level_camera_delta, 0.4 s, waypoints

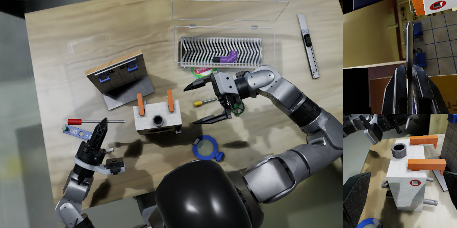R 50 766 150, -93 25 -27, -25 12 96, 77. L -154 776 111, 39 -20 90, -16 94 28, 6. Camera 931, 0 99 17, 100 0 0

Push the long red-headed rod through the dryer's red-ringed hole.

R500514497504504500501 L497514507499495491494
